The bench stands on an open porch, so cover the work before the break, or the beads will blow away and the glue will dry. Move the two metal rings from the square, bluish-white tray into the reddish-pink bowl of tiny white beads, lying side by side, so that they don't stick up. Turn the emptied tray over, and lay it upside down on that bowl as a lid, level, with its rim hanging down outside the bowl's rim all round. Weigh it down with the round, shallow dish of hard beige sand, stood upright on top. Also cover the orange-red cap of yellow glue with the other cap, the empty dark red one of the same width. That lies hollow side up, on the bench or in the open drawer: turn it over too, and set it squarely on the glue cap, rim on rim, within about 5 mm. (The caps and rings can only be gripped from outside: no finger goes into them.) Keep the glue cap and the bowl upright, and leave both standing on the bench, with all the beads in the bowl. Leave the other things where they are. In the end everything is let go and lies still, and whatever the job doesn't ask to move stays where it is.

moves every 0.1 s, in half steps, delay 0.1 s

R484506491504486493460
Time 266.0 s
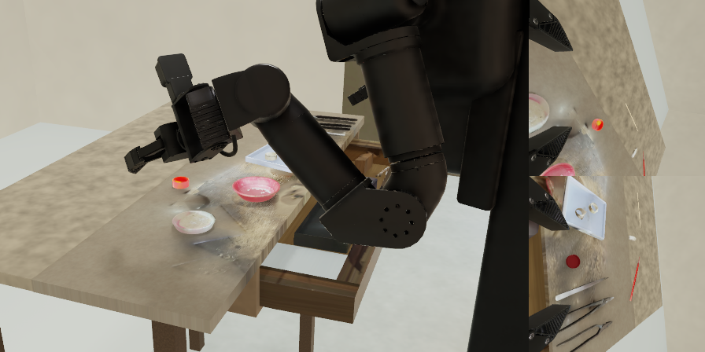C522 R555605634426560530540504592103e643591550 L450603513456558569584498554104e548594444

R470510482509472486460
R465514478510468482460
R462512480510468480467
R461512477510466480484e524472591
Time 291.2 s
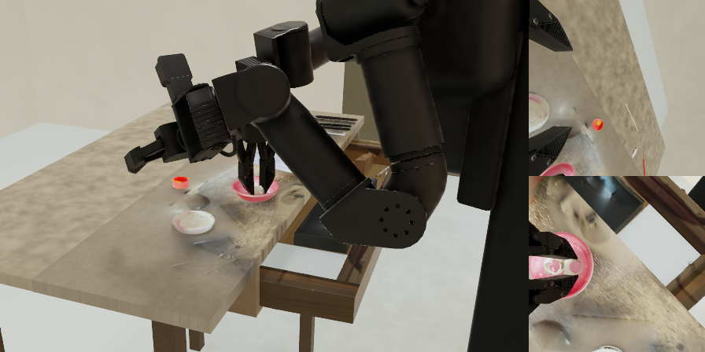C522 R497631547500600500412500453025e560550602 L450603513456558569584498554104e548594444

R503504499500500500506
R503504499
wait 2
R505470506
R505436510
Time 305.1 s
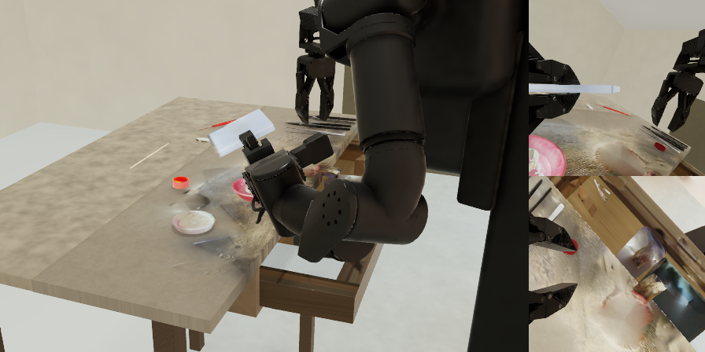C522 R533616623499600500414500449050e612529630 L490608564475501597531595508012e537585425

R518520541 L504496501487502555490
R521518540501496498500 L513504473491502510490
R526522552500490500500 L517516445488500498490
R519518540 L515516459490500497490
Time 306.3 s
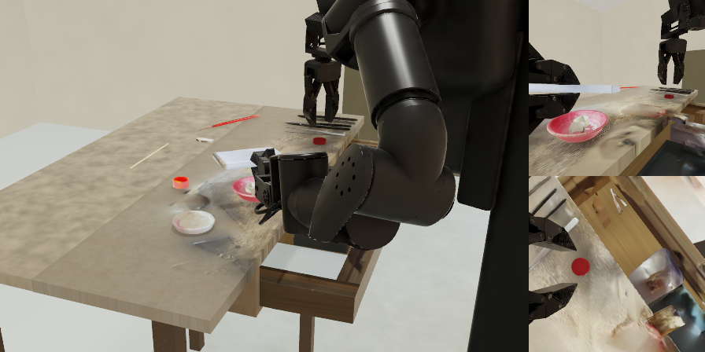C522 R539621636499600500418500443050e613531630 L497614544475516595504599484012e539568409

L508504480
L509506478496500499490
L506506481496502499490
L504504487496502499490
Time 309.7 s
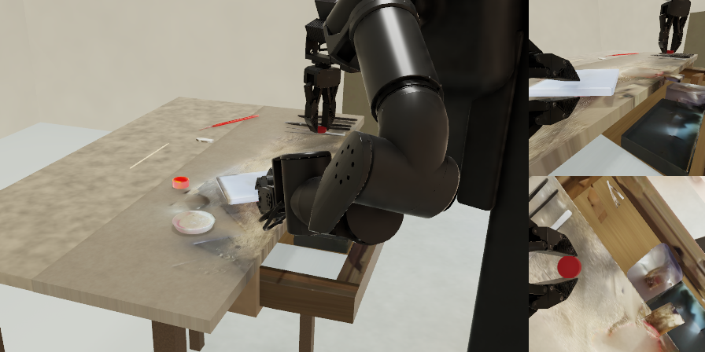C522 R538625634498600498418497443033e612532630 L499628536477539589510592462024e538564406

R470468463478498531490e537508497 L507498479
R473478458476498530490 L510494461
R475480454474496530490 L513486452
R474480456474496530490 L516468450
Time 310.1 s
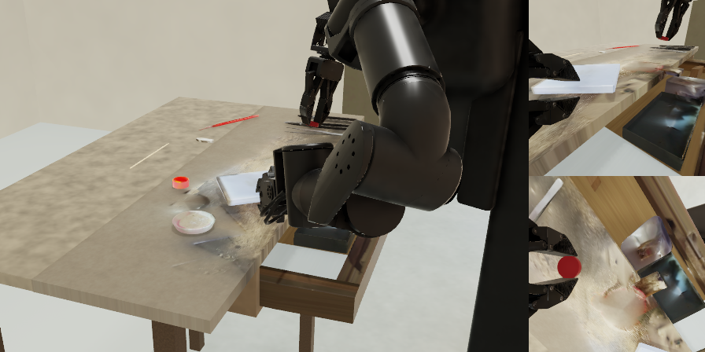C522 R531617624475595479424468444034e619533629 L500628532478545586511589456024e538560403

R475482461476498528490 L515454452503500499500
R486490477486500517490 L512468468
R487490475486498517490 L509466486508500502500
R477482461480496525490 L506440502520500504500
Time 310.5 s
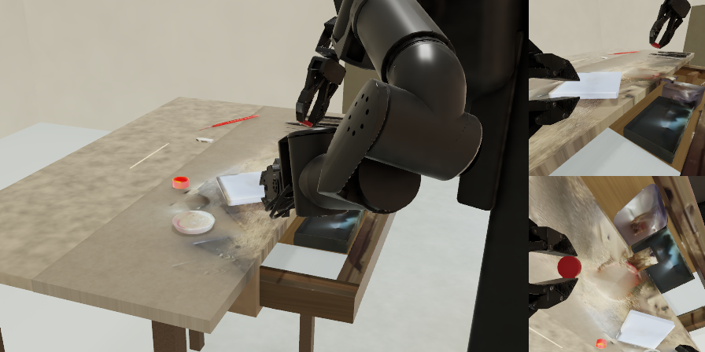C522 R526615617460585466432447449034e623534629 L502619525477543588510590459024e540549398

R485488474484498516490 L504456499514500502500
R485488474484500518490 L501480509504504487526
R473480460476498528490 L499482523500510473526
R476482455475496528490 L496480534498514472520
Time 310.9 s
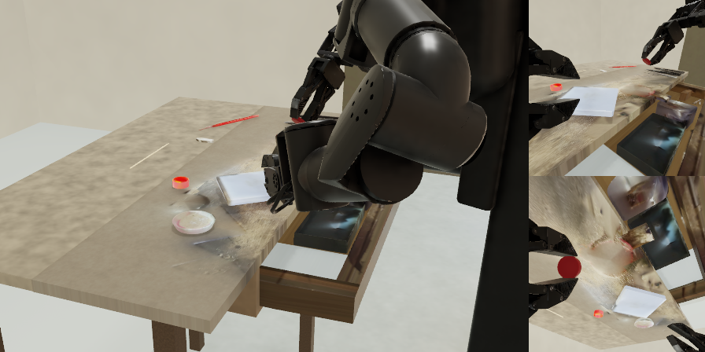C522 R521611609447571454444430456034e624537628 L503612526481537591517592466036e538546397

R474482456476496528490 L496482539497514470508
R471480453476496530490e499536491 L494486544497514470500
R471482451474498530490e495540490 L491488548499514470500
R472482449472498529490 L493488548499514468500
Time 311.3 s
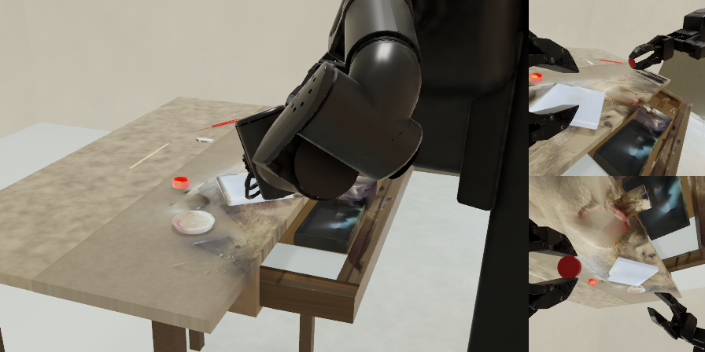C522 R515607600435548441463412469034e624542627 L503609534499541591537585462050e522548400

R473484452474496530490 L491488548497516470500e395504540
R471482453474496530490 L491488548497516470500e398500545
R471482453475496528490 L491488548496516472500
R471482451474496530490 L489488547496514472500
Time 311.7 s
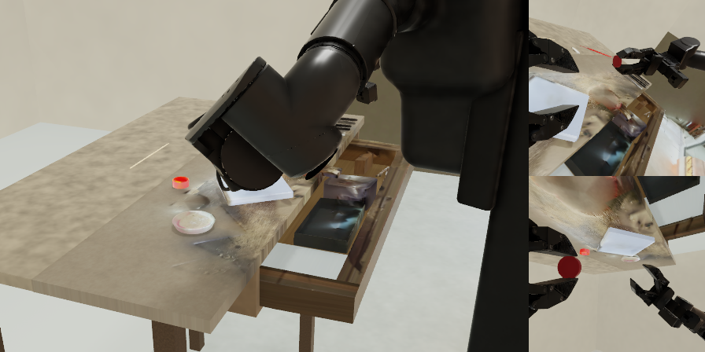C522 R509602590429521433485402486034e621549625 L503608543520541589554571455050e504551408

R471482453474496530490 L486484550499512470500
R484492472485498514490 L483480553501512469500
R492498491 L485478556502510467500
R497496503 L484478558501510469500
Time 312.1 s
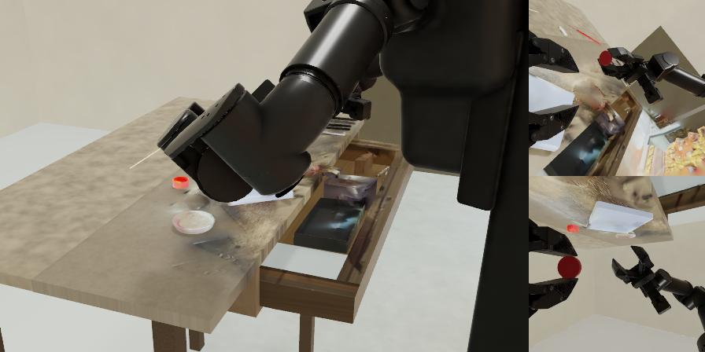C522 R505600582429501430500400499034e616556622 L502607551539537585565554447050e498562418

R499496502 L489482555499510468500
L489482555500510466500
L492482552500512466500
L490484551500510466500
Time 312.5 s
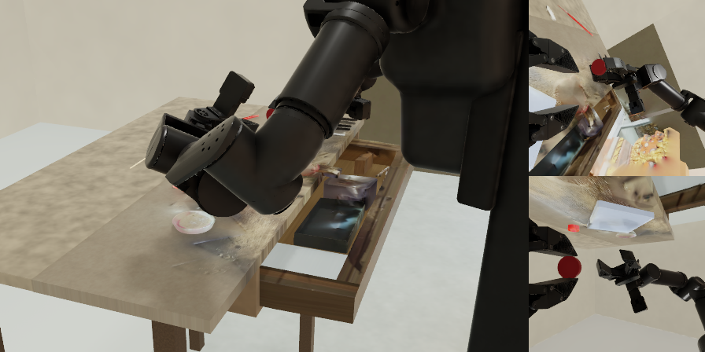C522 R505600583429500430500400499034e616556622 L501604561554526580572535440050e497574432

L490484551498510466500
L493486548498510468500
L495486542500508475500
L496490534500508479500
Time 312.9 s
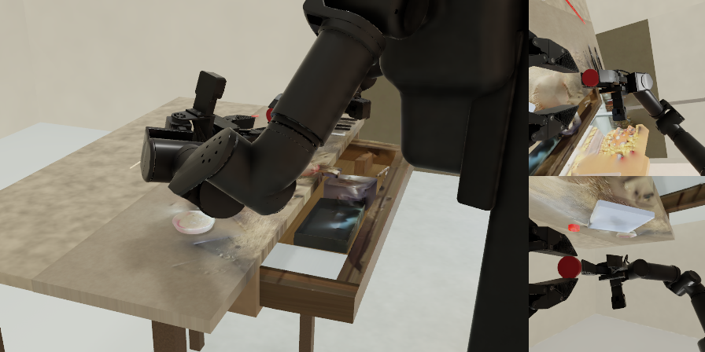C522 R505600583429500430500400499034e616556623 L500602570565513575573516434050e496581445

L498494520500504487500
L497496516500502492500
L498496514499504489500
L499496516499504489500
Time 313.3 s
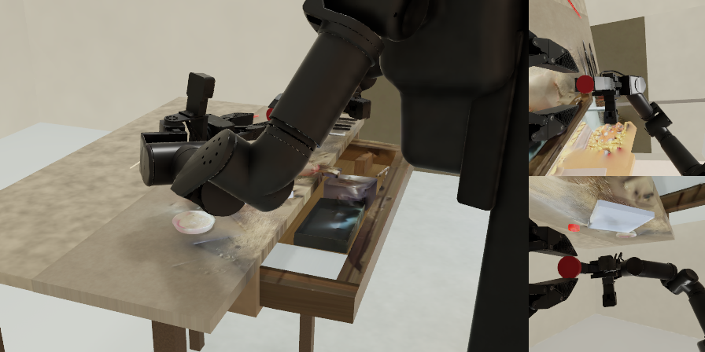C522 R505600583429500430500400499034e616556623 L500601574568507573572508431050e495583453

L500496515499502491500
L500498513499502491500
L499498510500504492500
L498496512501504490500
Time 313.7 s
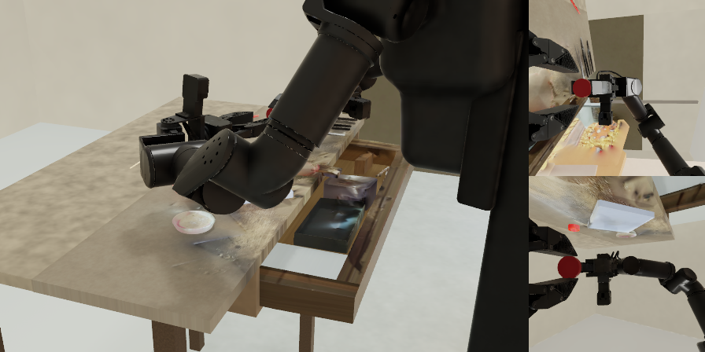C522 R505600583429500430500400499034e616556623 L499600576570503571571503430050e495584456

L499496510500502494500
L501498504
hold
hold
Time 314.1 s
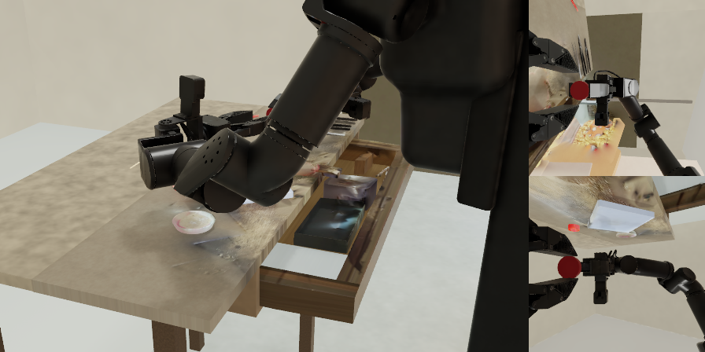C522 R505600583429500430500400499034e616556623 L499600578571500570570501429050e495585460

hold
L517502514
L534502525
L536500526
L529500522
L519502514
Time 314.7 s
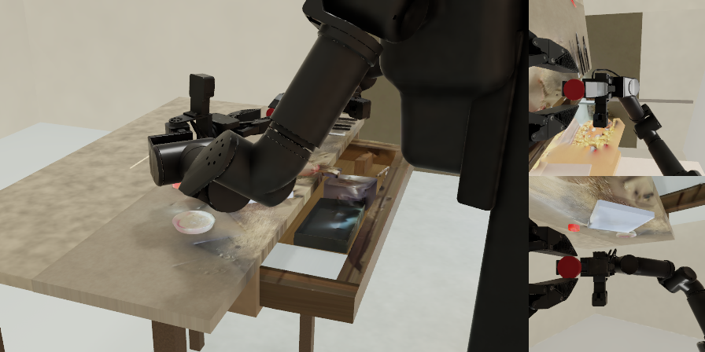C522 R505600583429500430500400499034e616556623 L504600582571500570570501429050e497586461

L512500510
L505500506500500500473
L501500503500500500473
L500502500500500500479
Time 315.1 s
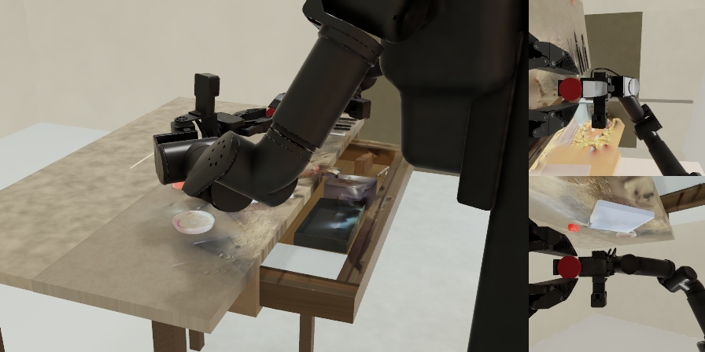C522 R505600583429500430500400499034e616556623 L506600584571500570570500429039e497586462

L500502500500500500490
L500500500500500500490
L500500500500500500490
R500500500499500502520
R500500500500500500520
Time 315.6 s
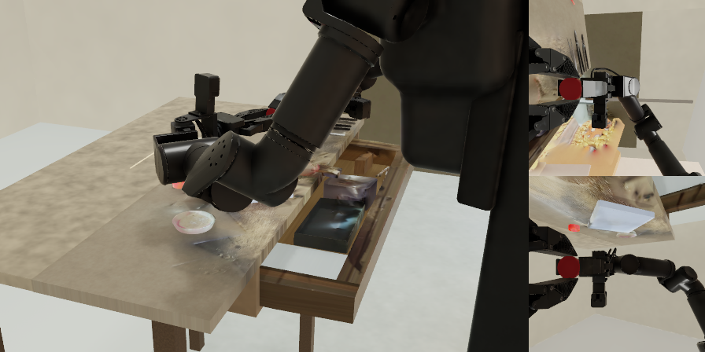C522 R505599583429500430500400499035e616556623 L506600584571500570570500429033e497586463

R498502499500500500515
R498502499500500500506
hold
hold
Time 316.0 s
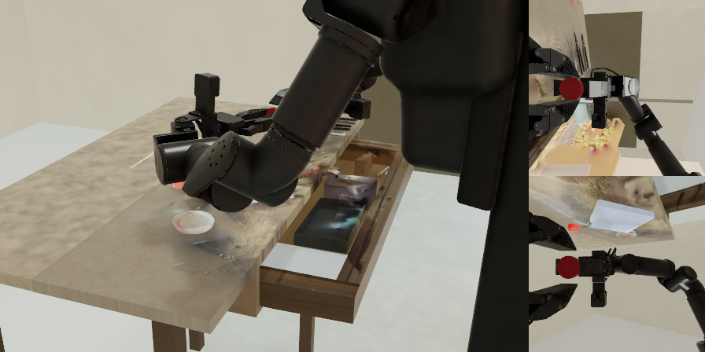C522 R505599583429500430500400499052e616556622 L506600584571500570570500429033e497586463

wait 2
R516500516
R533500534
R541496544 L480510492490502512490
R539490544 L459518483480502525490
R539484544 L445514481475502532490
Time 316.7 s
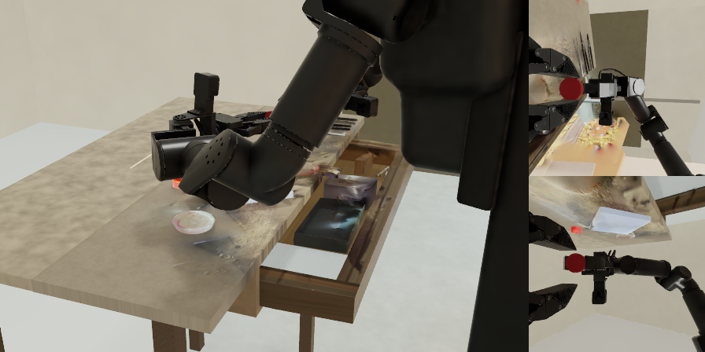C522 R511599588429500430500400500052e619554623 L504602583572507569569500428033e495585462

R539482544 L446514479475504532490
R537480543 L446512479478504531490
R537480543 L446514479478504531490
R520486529 L448514479478504531490
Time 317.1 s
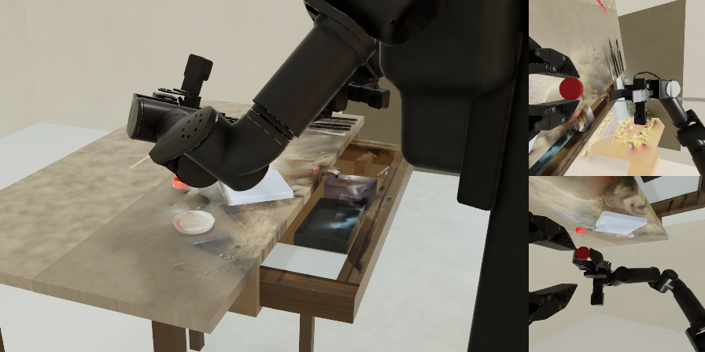C522 R519596596429500430500400500052e623550624 L493607578569536564568502426033e486577459

R504494514 L447512481478504531490
R499496502 L447512481475504532490
R499496502 L447512481477504533490
R499496502 L449510482478504531490
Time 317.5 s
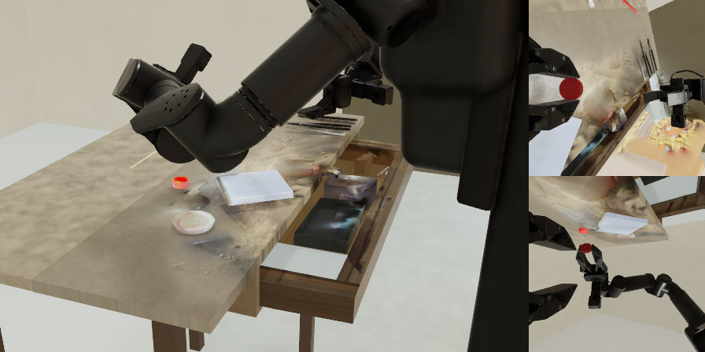C522 R521595598429500430500400500052e624549625 L483611573559561553565503424033e479569460

R499496502 L450512480476504530490
L449510482478504531490
L449510482478504531490
L450512480476504528490
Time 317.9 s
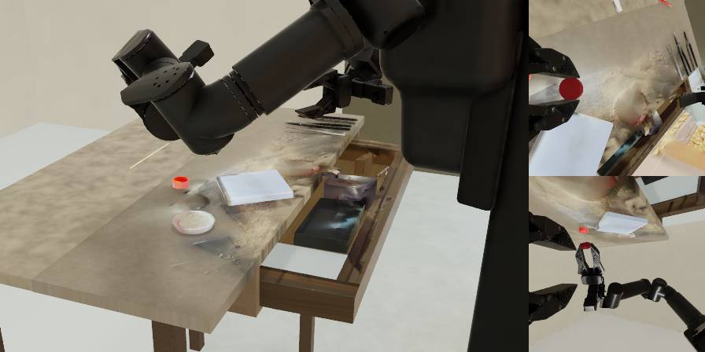C522 R521595598429500430500400500052e624549625 L472615569544581539562503422033e474563463

L449512482476504528490
L448512484478504531490
L450512484478506531490
L457512484479504527490
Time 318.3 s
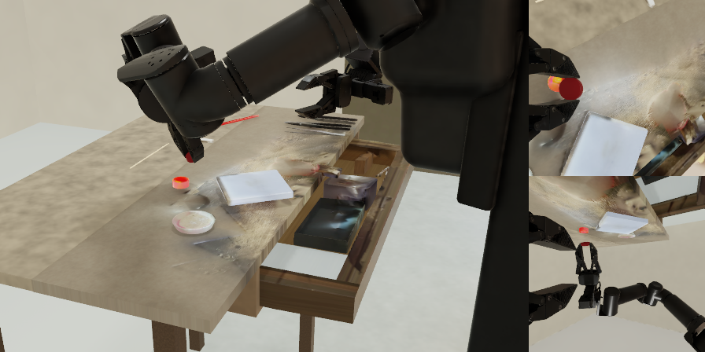C522 R521595598429500430500400499052e624548625 L461619564525594522560503420033e471558468

L464510489483502522490
L471508491484502516490
L485504495491502510490
L488502498493502508490
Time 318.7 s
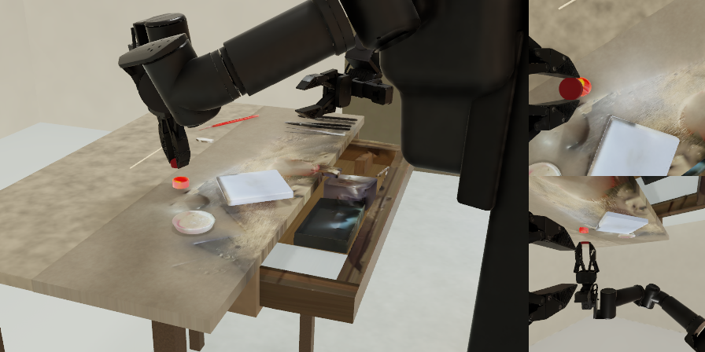C522 R521595598429500430500400499052e624548625 L453621561512599510558501419033e470555473

L485504493493502510490
L487504496493502508490
L489504495494502506490e491480508
L490504497496500507490e492478506
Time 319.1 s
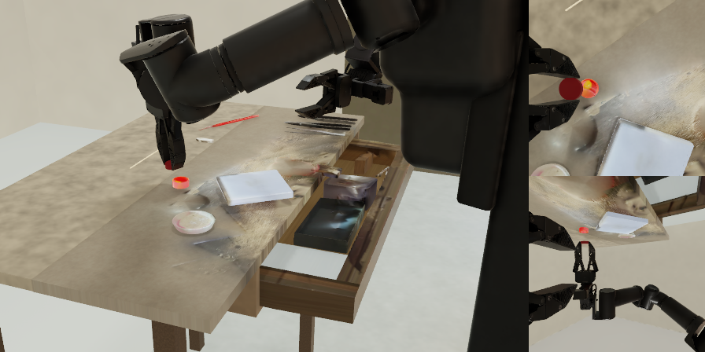C522 R521595598429500430500400499052e624548625 L451622560506600505557501418033e470555474

L485500495496500507490
L487500496496502507490
L489502495494500506490
L496502499
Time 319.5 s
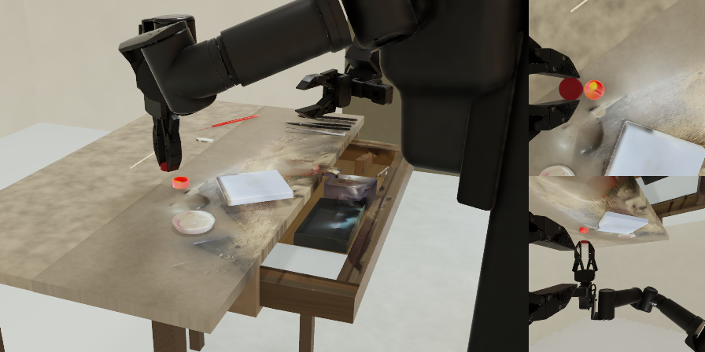C522 R521595598429500430500400499052e624548625 L448623559501600502557501418033e468552475

hold
hold
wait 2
L513508506
L521514513
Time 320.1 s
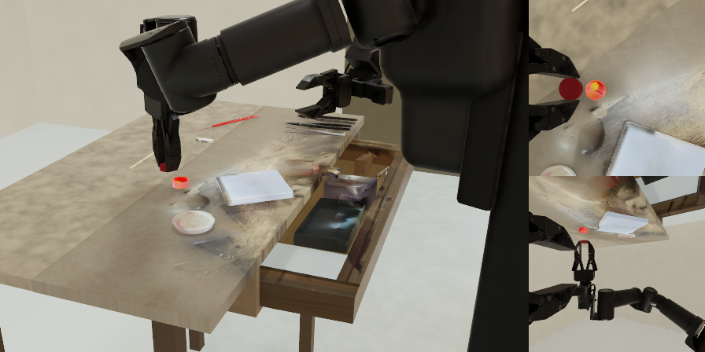C522 R521595598429500430500400499052e624548625 L448623559500600500557500418033e469552477

L527518515
L516512509
L511514505
L507516504
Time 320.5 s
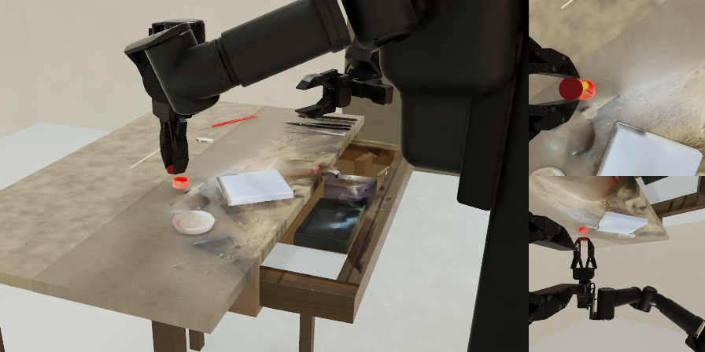C522 R521595598429500430500400499052e624548625 L451625561500600500557500418033e469553479

L510516501e499494504
L508514502e497492503
L501508503
L501508503
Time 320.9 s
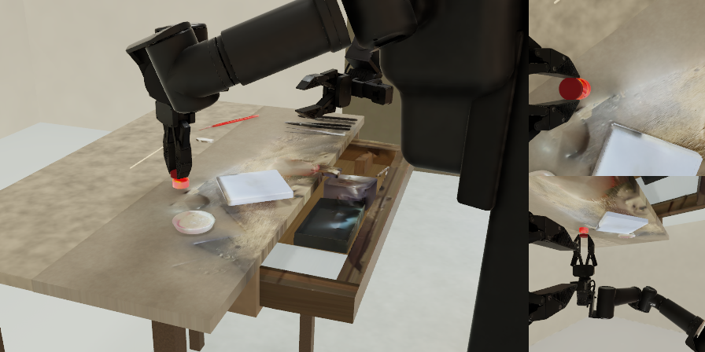C522 R521595598429500430500400499052e624548625 L453629562500600500557500418033e469553480

L506510502
L506512502
L504508501
L503504499
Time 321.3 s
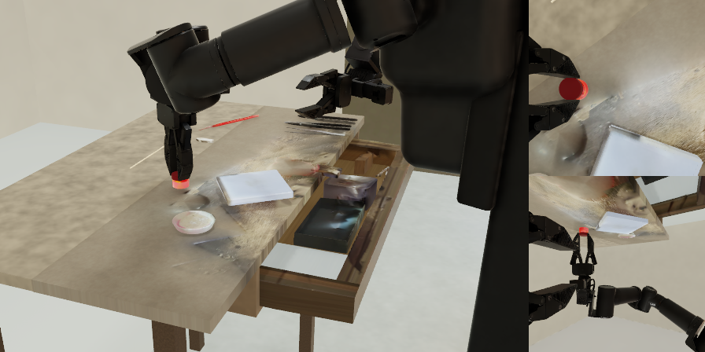C522 R521595598429500430500400499052e624548625 L454630563500600500557500418033e470553480

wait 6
L501502498
L501506498
L501504498500502500520
L501502498500502500520
L498500499500500500516
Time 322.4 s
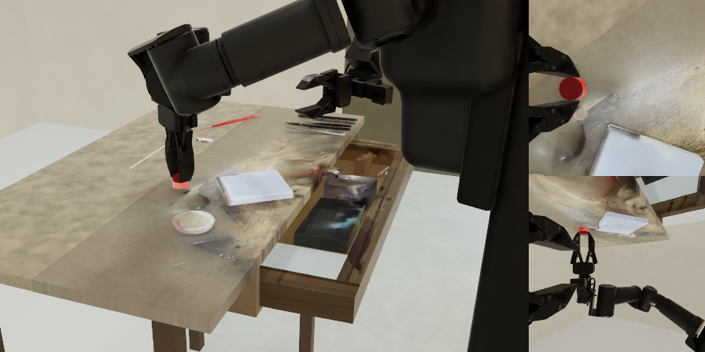C522 R521595598429500430500400499052e624548625 L454631562500600500556500417036e470554480

L500500500500500500507
hold
hold
hold
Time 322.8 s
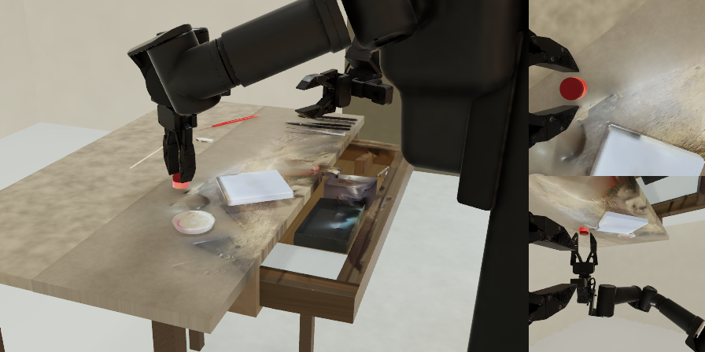C522 R521595598429500430500400499052e624548625 L454631562500600500556500417052e470553480

hold
L500466500
L500430500
L500426481502502501540
L504444459502506501540
L509478438500506500539
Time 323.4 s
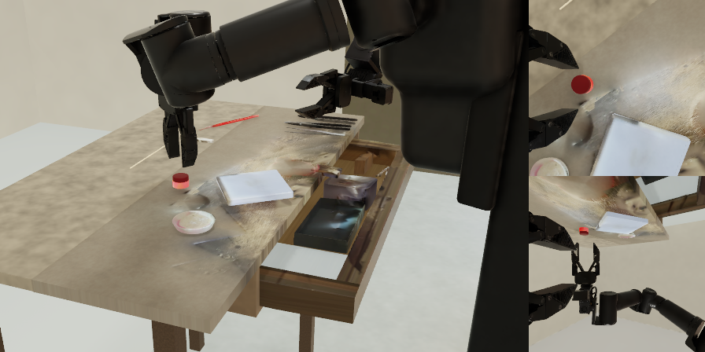C522 R521595598429500430500400499052e624548625 L455620559501600500555500416070e468550476

L513496433501508503522
L516508428500508500510e496482425
L517510426498508499500e499480429
L511508426499508502500
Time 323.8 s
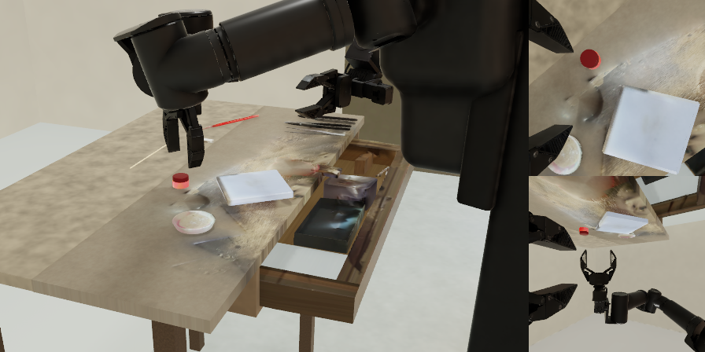C522 R521595598429500430500400499052e624548625 L459619546500600500550500413101e467547462

L514508429500508500500
L517510426498508499500
L515510427500508500500
L515510431500508500500
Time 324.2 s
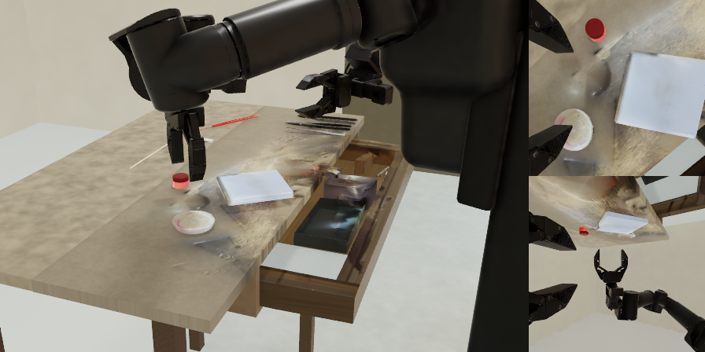C522 R521595598429500430500400499052e624548625 L462621532500600501543501410101e469544448

L513508439498506499500
L511506453
L505504472
L505504477498502499500
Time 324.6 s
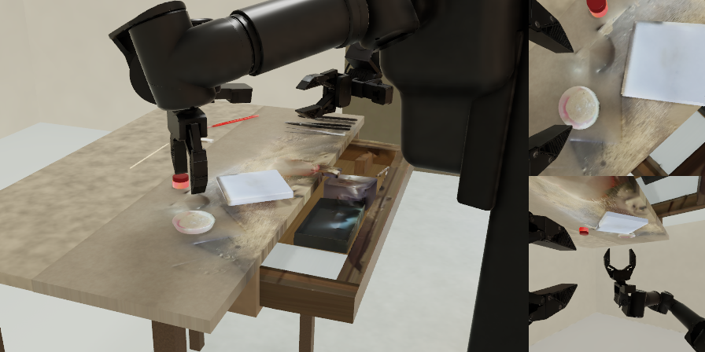C522 R521595598429500430500400499052e624548625 L464622522500600500540501408101e472540438

L507504477500504500500
L505504477
L504504480498502499500
L505502485
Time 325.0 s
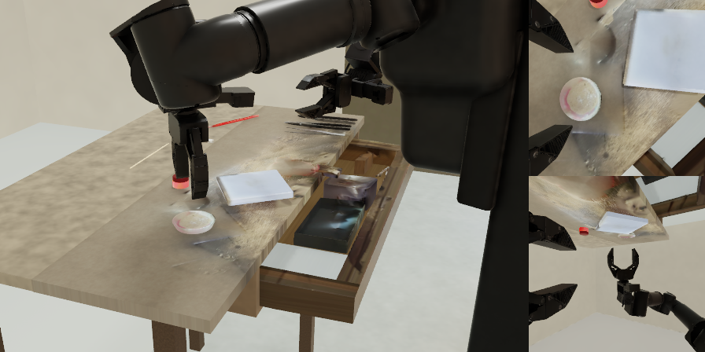C522 R521595598429500430500400499052e624548625 L465623518499600501538501408101e473539434

L504502487
L504502487500502500500
L504502487
L502502488
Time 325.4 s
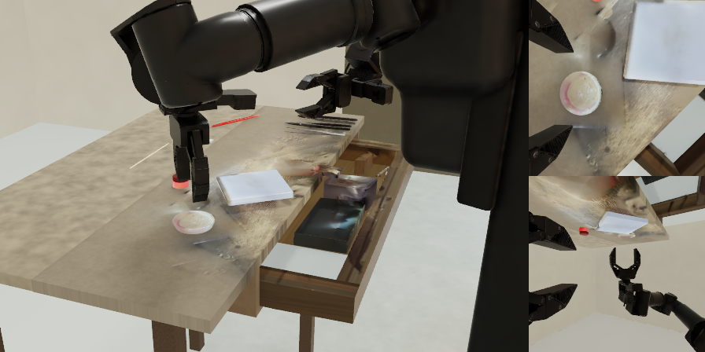C522 R521595598429500430500400499052e624548625 L466623515500600500537500407101e474538432

L500502492
L501500496
hold
hold
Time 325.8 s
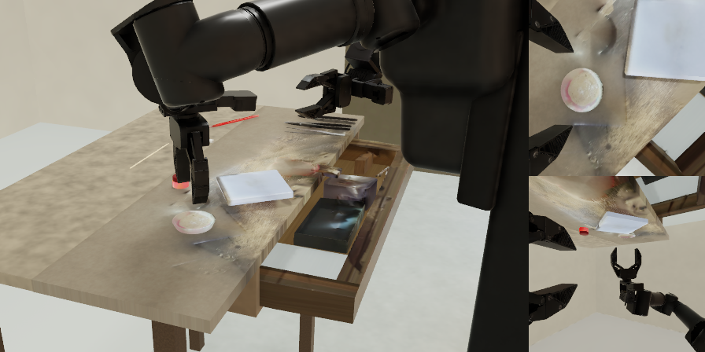C522 R521595598429500430500400499052e624548625 L466623514500600500537500407101e474537431

hold
L503524499
L503548499
L508554496
L507546498
L504536499
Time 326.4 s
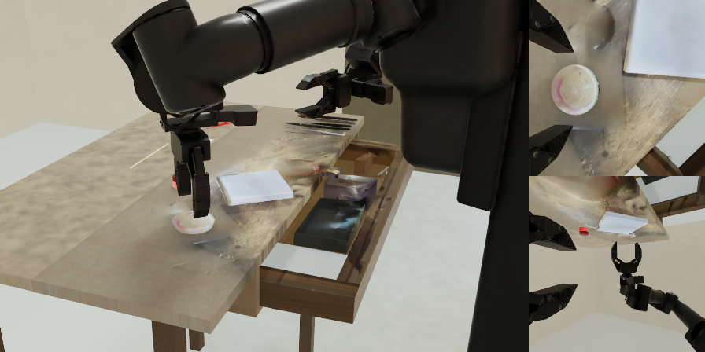C522 R521595598429500430500400499052e624548625 L466631514499600500537500407101e474540432

L502528501
L502518501
L502512501
L499506502500502500462
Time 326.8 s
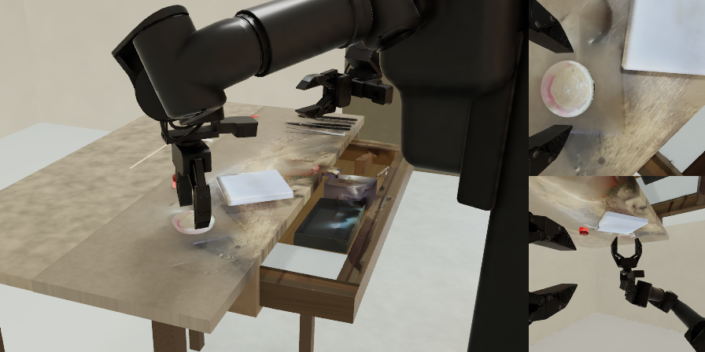C522 R521595598429500430500400499052e624548625 L466636513500600500537500407101e474542433

L499504502500502500462
L499502502500500500467
L499500502500500500483
L500500500500500500489
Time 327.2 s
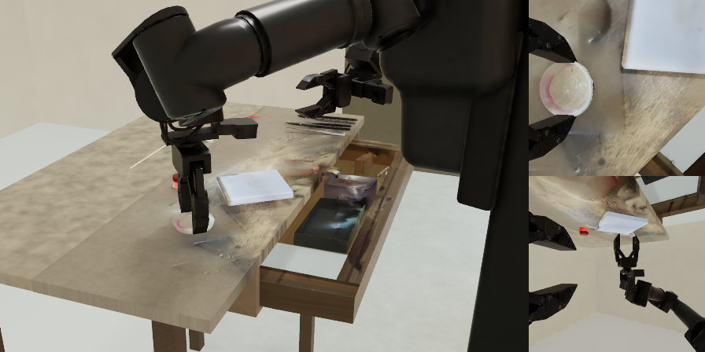C522 R521595598429500430500400499052e624548625 L466637513500600500536500407075e474542433

L499500502500500500489
L499500502500500500489
L501466503
L502430501
L507426525504504501490
L516442543503506503490
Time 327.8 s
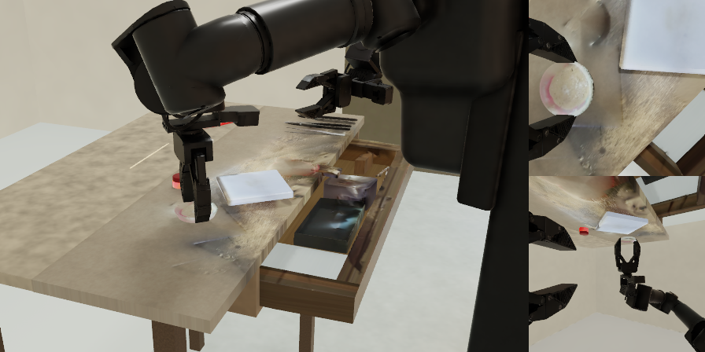C522 R521595598429500430500400499052e624548625 L468629514501600499536499407075e474540433

L532468558502510501490
L538484566502514501490
L540494565502514501490e489540555
L541498563502512501490e491540556
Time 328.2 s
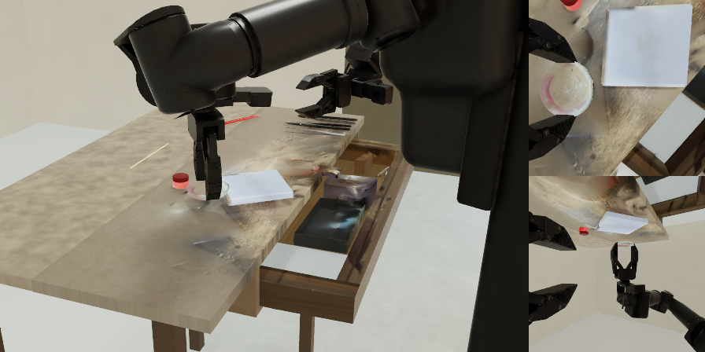C522 R521595598429500430500400499052e624548625 L473623525500600499529500404075e471543441

L545502562501512498490
L543500562501514498490
L538498560502512501490
L531498549502508501490
